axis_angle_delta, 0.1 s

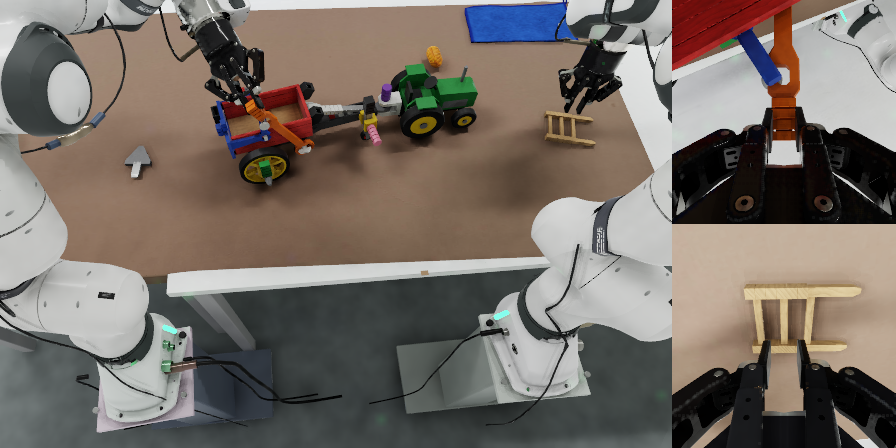R 454 -583 74, -18 4 -98, -24 -97 0, 25. L 369 141 223, -79 -44 -43, 19 -84 50, 21. Camera -235 17 914, 44 -3 -90, -6 -100 0

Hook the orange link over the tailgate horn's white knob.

right position: 0.0 0.0 0.0; gripper: 2.6
left position: -0.4 0.9 -0.4; rotation: -0.71 -0.56 0.42 3.5; gripper: 0.0
